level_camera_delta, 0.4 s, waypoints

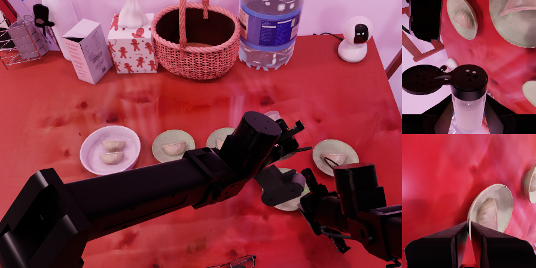R 184 685 332, -32 79 52, -41 -61 67, 5. L 134 576 432, 53 48 70, -69 73 2, 38. Camera 708, -3 79 61, 100 3 0

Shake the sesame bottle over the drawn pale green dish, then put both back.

R500500500500500500495 L502473500500501499462
